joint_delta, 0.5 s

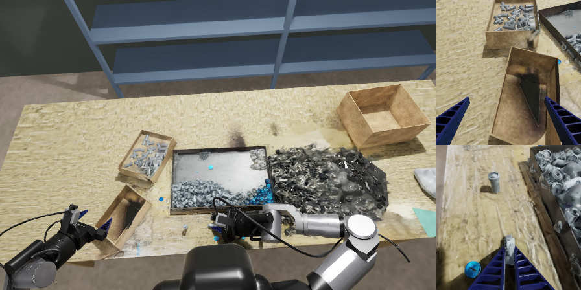R joints -66 -75 74 -134 -71 28 -89, 289 -10 12, 16 75 -64, 98 -21 0, 13. L joints 46 66 58 -123 109 51 117, 335 414 133, 74 -32 -59, -38 -93 2, 103. Camera 62 -37 1105, 48 -1 -88, -7 -100 -2

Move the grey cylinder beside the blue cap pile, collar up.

R477481486482465512501496 L500500500500500500500501
